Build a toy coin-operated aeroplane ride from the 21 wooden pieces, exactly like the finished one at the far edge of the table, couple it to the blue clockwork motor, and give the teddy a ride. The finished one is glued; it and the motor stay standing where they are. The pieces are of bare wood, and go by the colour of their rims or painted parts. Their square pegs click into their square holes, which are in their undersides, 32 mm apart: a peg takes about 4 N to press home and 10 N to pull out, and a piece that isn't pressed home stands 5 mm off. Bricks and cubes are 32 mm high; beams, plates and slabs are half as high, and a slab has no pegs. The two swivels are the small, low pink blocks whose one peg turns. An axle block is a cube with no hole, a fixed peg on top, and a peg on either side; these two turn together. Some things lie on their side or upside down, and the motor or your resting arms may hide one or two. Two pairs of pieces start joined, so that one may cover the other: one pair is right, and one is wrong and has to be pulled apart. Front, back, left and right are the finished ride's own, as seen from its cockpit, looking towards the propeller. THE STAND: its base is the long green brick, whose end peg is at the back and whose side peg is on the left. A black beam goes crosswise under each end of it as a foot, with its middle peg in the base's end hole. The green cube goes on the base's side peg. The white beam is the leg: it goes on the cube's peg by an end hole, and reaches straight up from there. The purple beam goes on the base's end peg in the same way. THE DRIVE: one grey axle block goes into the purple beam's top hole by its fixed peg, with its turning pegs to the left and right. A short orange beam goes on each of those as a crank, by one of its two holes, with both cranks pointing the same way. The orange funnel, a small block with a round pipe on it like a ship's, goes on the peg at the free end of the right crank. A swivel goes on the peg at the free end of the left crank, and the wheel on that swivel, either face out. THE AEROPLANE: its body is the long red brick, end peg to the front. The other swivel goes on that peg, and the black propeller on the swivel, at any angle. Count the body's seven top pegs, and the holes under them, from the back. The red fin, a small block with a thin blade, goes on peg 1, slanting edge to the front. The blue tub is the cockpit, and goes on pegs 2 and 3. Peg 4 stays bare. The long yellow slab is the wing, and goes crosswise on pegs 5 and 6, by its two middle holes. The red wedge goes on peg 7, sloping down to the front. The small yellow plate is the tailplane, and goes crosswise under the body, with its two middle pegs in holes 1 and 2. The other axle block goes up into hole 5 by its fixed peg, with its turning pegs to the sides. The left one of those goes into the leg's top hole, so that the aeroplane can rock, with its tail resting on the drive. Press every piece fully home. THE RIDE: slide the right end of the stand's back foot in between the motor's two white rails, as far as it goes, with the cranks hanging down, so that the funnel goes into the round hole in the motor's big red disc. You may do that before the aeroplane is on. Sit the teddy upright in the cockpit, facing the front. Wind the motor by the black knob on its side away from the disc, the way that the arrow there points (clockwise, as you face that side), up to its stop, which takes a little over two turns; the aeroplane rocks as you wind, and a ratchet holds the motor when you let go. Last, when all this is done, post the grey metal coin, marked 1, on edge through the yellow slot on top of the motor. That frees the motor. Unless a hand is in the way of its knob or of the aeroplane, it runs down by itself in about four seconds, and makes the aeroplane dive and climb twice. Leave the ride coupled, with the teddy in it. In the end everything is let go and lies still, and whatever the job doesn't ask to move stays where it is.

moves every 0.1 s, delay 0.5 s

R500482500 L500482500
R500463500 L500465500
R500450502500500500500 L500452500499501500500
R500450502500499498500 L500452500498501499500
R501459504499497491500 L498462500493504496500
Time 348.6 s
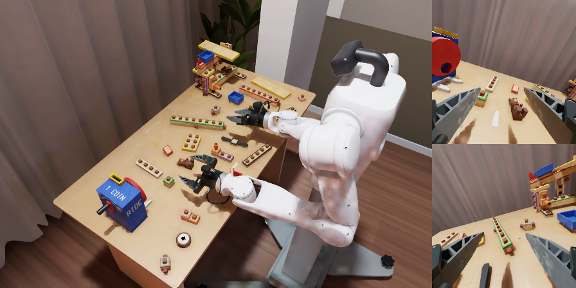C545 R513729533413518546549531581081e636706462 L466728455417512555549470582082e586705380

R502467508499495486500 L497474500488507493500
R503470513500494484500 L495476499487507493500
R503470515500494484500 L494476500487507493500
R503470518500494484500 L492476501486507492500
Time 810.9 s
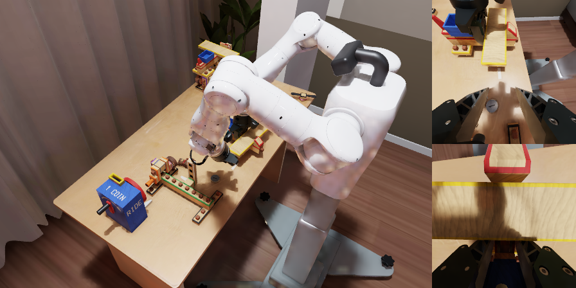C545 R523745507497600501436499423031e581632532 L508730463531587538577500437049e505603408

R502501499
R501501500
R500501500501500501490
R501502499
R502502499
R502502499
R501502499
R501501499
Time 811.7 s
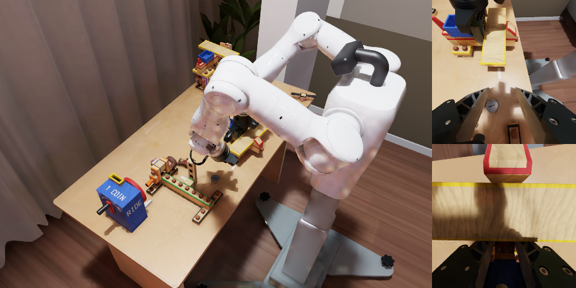C545 R523745507497600502436499423031e581632532 L508730463531587538577500437049e505603408

R501500500
R501499500497500496490
R501498499495500493490
R499498500495500494490
R497498501496500495490
R497498501498500496490
R497498501499500498490
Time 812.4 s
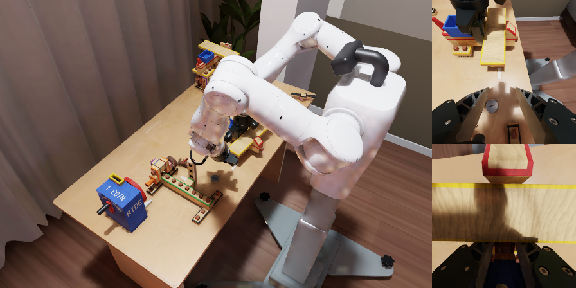C545 R523745507497600502436499423031e581632532 L508730463531587538577500437049e505603408

R497498501499500499519
R497498501500500500519
R497498501500500501516
R497498500
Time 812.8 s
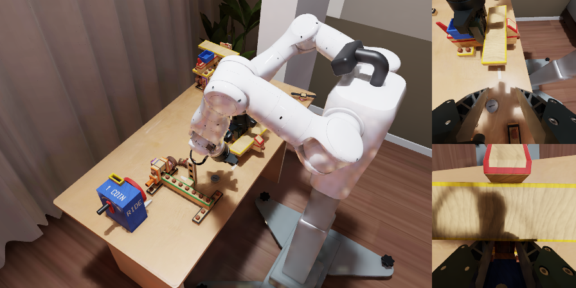C545 R524745507507600495436500423031e579633531 L508730463531587538577500437049e505603408

R498498500
R499499501
R499499501
R497488502505501506500
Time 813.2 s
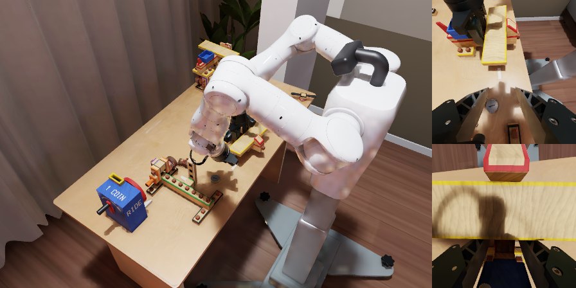C545 R524745507508599493436500423047e578634531 L508730463531587538577500437049e505603408

R496477503509501512500
R504463507505498508511
R511455512501496502511
R525465530501495500506
R539480541500494501500e555493524
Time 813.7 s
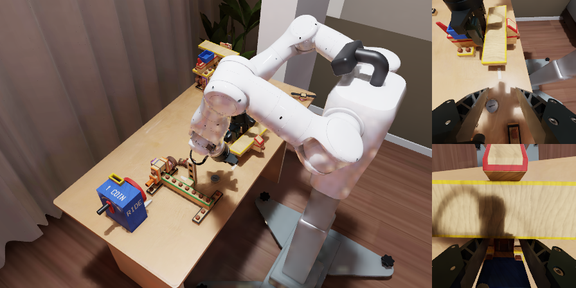C545 R523745507506600495436500424048e580633531 L508730463531587538577500437049e505603408

R550494548500495500500e564504525
R551499547499496499500
R551500545499496499500
R551500546499496500500
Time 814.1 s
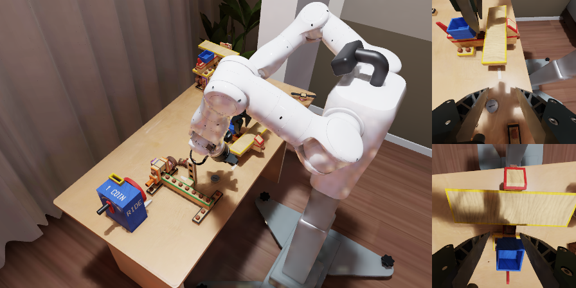C545 R526731511498600501439500421058e589624536 L508730463531587538577500437049e505603408

R551500545499495500500
R550500545499496499500
R550500544499496500500
R550501545499496500500e545502490
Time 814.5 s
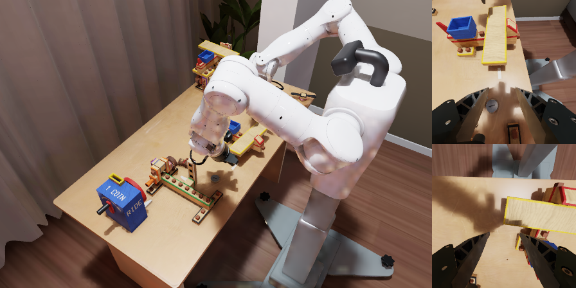C545 R544728529498600502447501415058e611623543 L508730463531587538577500437049e505603408

R550501544499497500500
R549498548500496499500
R548495551501495500500
R549496550501495500500
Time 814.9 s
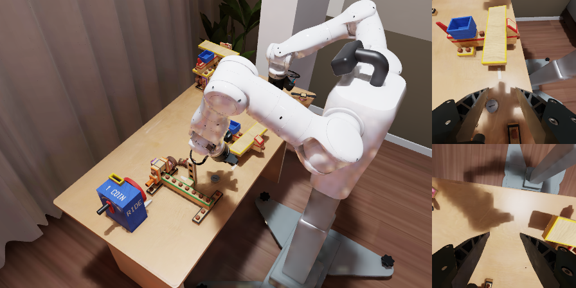C545 R564727547499600502457501410058e634626544 L508730463531587538577500437049e505603408

R547501545500496500500e502482495
R545505544500496500500e485473499
R543511539502496497500
R535519529501497497500
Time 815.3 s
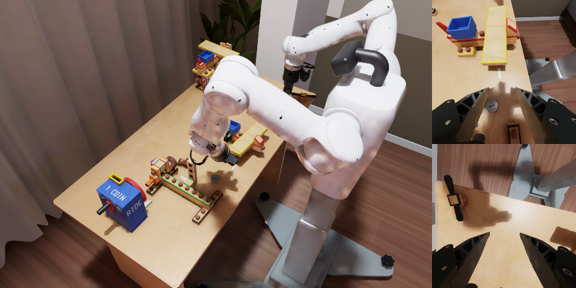C545 R584728565500600500465500406058e646623540 L508730463531587538577500437049e505603408

R523522515499498498500
R517520511499499499500e489507506
R508512504e491503503
R506505501
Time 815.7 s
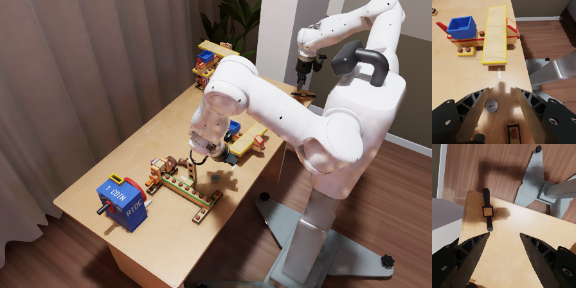C545 R601729583498600500472500404058e648618538 L508730463531587538577500437049e505603408

hold
hold
hold
R501510500500499500500
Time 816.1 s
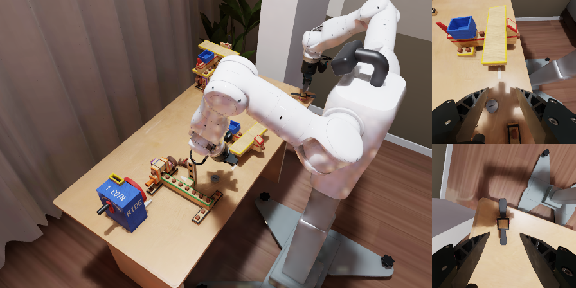C545 R609736589500600500475500403058e644620540 L508730463531587538577500437049e505603408

R501520501500498500500
R503524500
R504523499
R503518499
R503514499
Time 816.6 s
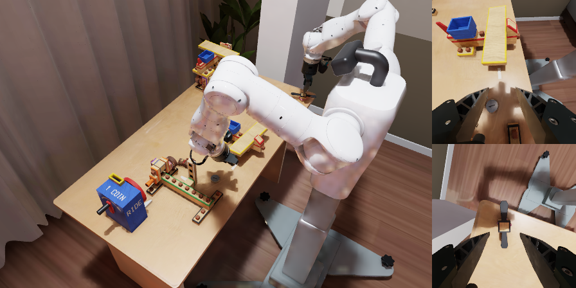C545 R610738590500600500475500403058e643621540 L508730463531587538577500437049e505603408

R502507500
R501503500
R500501501500500500460
R500501501500500500460
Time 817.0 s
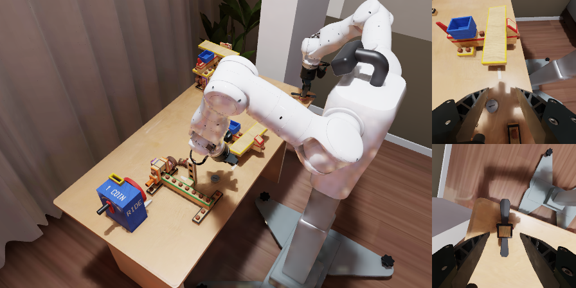C545 R610745590500600500477500403058e640625542 L508730463531587538577500437049e505603408

R500500500500500500460
R499500500500500500470
R500500500500500500470
R500500500500500500470
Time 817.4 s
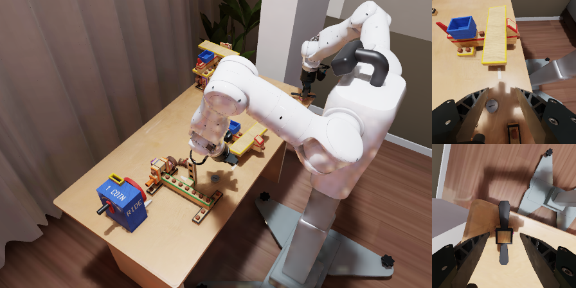C545 R610748590500600500477500403052e639626543 L508730463531587538577500437049e505603408

hold
hold
hold
hold
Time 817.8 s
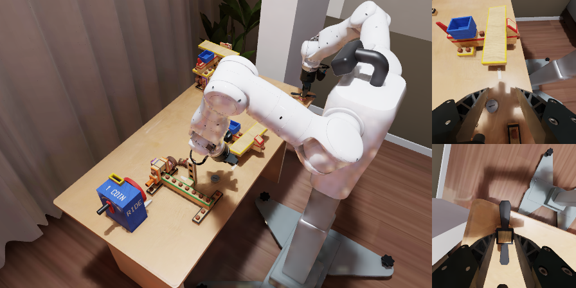C545 R610748590500600500477500403030e639626543 L508730463531587538577500437049e505603408

R501501500500496500490
R501501500500493500490
R501501499500487499490
R501501499500483499490
R501500499500481500490
R501500499500481500490
R502501499499482499490
R502501499499482499490
R502501499500485499490
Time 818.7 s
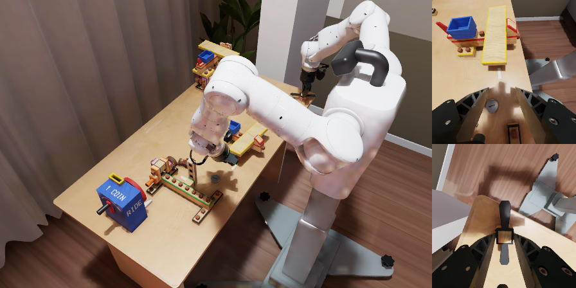C545 R610748590500600500491500400030e638626543 L508730463531587538577500437049e505603408

R502500499500489499490
R502500499500494499530
R502501500500498500530
R501501499500500500525
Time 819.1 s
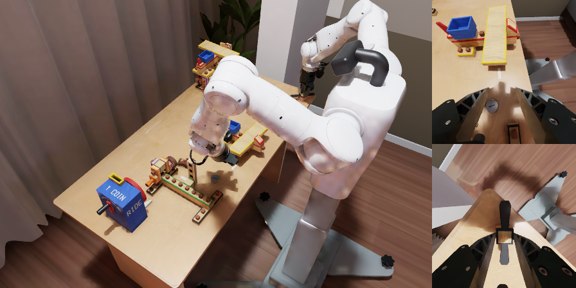C545 R609748590500600500518500402030e635624543 L508730463531587538577500437049e505603408

R501500500500500500507
hold
hold
hold
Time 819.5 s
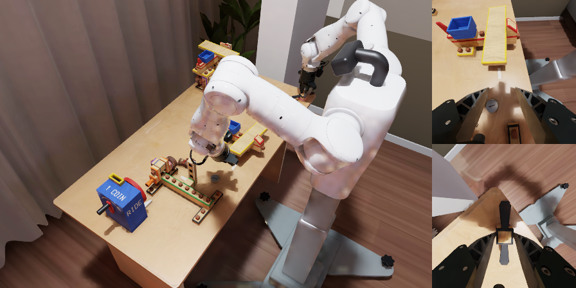C545 R610748590500600500531500405043e634624543 L508730463531587538577500437049e505603408

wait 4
R500500500500500500460
R500500500500500500460
R500500500500500500460
R500500500500500500470
R500500500500500500470
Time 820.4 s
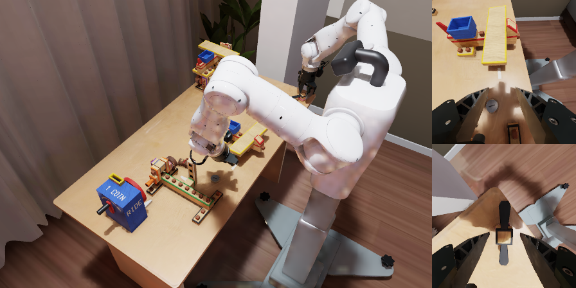C545 R610748590500600500531500405059e634624543 L508730463531587538577500437049e505603408

R500500500500500500470
R501501499
R501502498
R501502498
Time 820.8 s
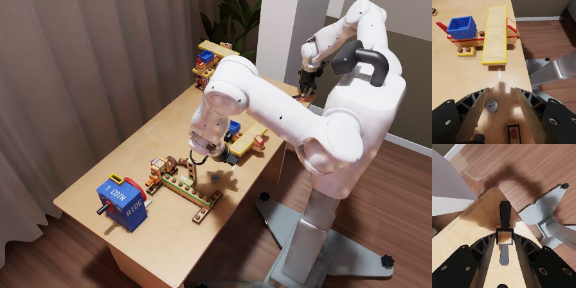C545 R610748590500600500531500405030e634624543 L508730463531587538577500437049e505603408

R501502498
R501502498
R501502498
R501502498500497500490
R501502498500494500490
R501502499500491500490
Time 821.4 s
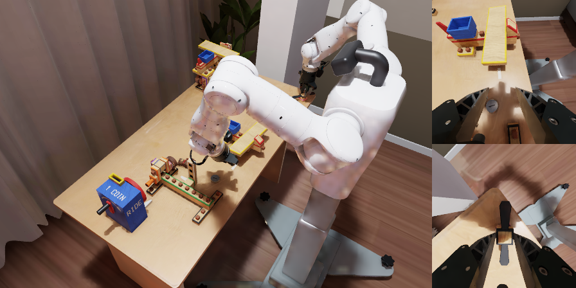C545 R610748590500600500531500405030e634624543 L508730463531587538577500437049e505603408

R501502499499490500490
R501502498499490499490
R501502498500490499490
R501502498500491500490
R501502498500492500490
R501502498500494500490
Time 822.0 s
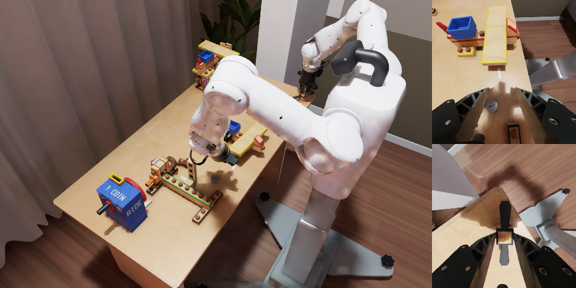C545 R610748590500600500540500408030e634623543 L508730463531587538577500437049e505603408

R501502498500495500490
R500500499
R499499500
R499499500500500500530
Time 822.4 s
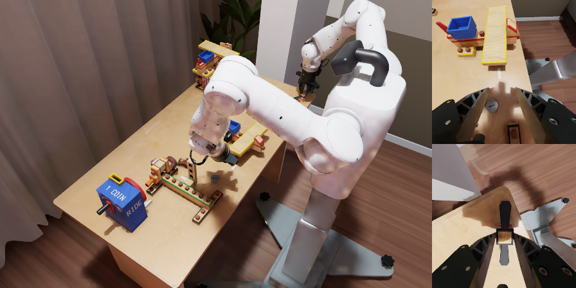C545 R610748590500600500551500414030e633623543 L508730463531587538577500437049e505603408

R499500500500500500530
R499500500500500499525
R499500500500500500506
hold
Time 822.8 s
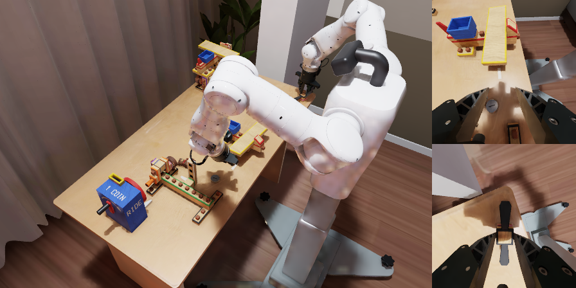C545 R610748590500600500557500418030e632623543 L508730463531587538577500437049e505603408

hold
hold
hold
hold
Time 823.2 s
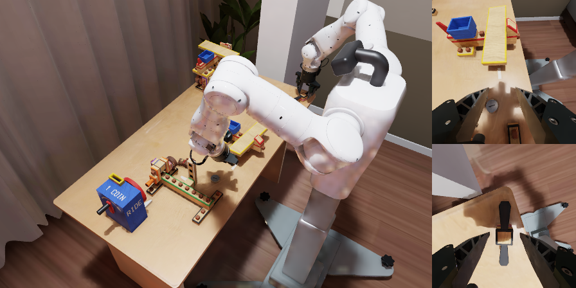C545 R610748590500600500557500418058e632622543 L508730463531587538577500437049e505603408

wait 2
R499492500500500499500 L502492506500508502500
R499484499501500498500 L504485512500516505500
R497486498506500492491 L506484524500523507500
R495492497510500486491 L508487529500526508500
R491497494512498481494 L509492533500527508500
R490499493514498479500 L510496533500527508500
R490501491514497479500 L510499533500527508500e509509527
R491502490513497479500 L511499532499527507500e509511526
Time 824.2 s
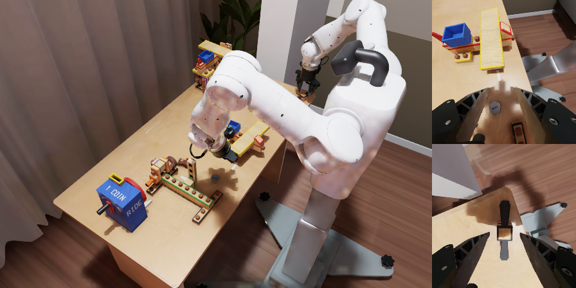C545 R610745590503600502556500417057e631620543 L509727465533588533567502426049e507601411

R491502491512498480500 L511500534500526507500
R491503492511498481500e444519489 L511501534500526507500
R492503495509498485500e452518487 L512502532499527507500
R493502497508497487500 L511503533500527508500
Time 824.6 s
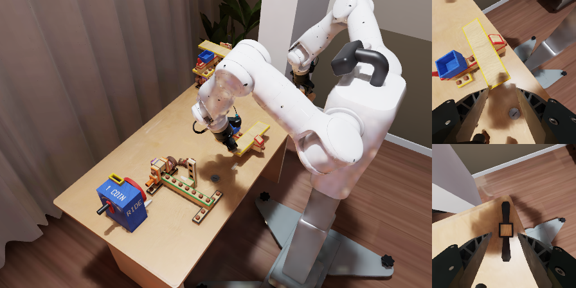C545 R608743589529593521556501417050e617617542 L512724477533592519533508406049e513601423

R497501499505499493500 L511505533500526507500
R498502499 L511507532499526507500e509525521
Re491499495 L510513528499525507500e505528517
Re489498494 L513517525500523505500
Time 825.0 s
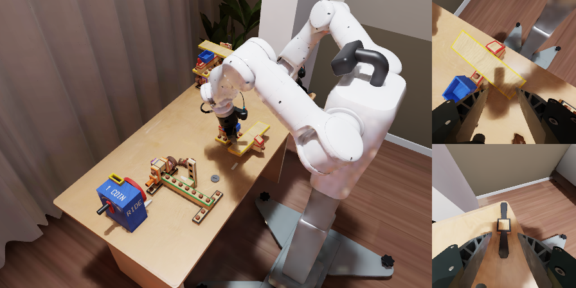C545 R605743586552578535556500417050e599621540 L516724489528596506495508400049e518605434

R501498502 L510517517500518504500
R501499501 L507514513500514503500e500521507
L503508506500507502500e495514501
Re494499496 L506503504
